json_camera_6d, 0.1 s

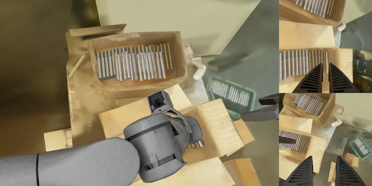R 306 42 615, -32 19 93, 79 -49 37, 71. L 130 98 653, 33 7 94, 86 -42 -27, 19. Base. Camera 1508, 3 -32 -95
{"right": {"position": [0.306, 0.042, 0.615], "rotation": [-0.523, -0.852, -0.003, 0.790, -0.486, 0.374], "gripper": 0.071}, "left": {"position": [0.130, 0.098, 0.653], "rotation": [-0.381, -0.903, 0.199, 0.864, -0.424, -0.270], "gripper": 0.019}, "base": [0.000, 0.000, 0.000]}

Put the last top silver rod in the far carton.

{"right": {"position": [0.306, 0.042, 0.615], "rotation": [-0.524, -0.852, -0.004, 0.789, -0.487, 0.374], "gripper": 0.072}, "left": {"position": [0.158, 0.123, 0.672], "rotation": [-0.390, -0.891, 0.232, 0.846, -0.447, -0.290], "gripper": 0.018}, "base": [0.000, 0.000, 0.000]}
